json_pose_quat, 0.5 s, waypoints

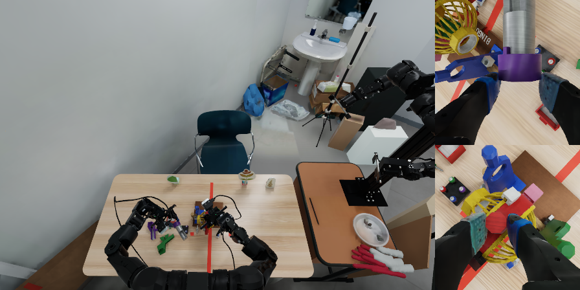R 338 -5 188, 46 46 -76, 66 -75 -6, 16. L 304 158 170, -10 -59 -80, -47 74 -49, 35. Camera -68 -62 1273, 62 0 -78, -1 -100 -1
{"right": {"position": [0.338, -0.005, 0.188], "rotation": [0.148, -0.880, -0.324, -0.313], "gripper": 0.016}, "left": {"position": [0.304, 0.158, 0.170], "rotation": [0.124, 0.215, -0.923, 0.293], "gripper": 0.035}}

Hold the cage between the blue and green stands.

{"right": {"position": [0.354, -0.007, 0.189], "rotation": [0.148, -0.879, -0.323, -0.318], "gripper": 0.000}, "left": {"rotation": [0.123, 0.215, -0.923, 0.294], "gripper": 0.000}}
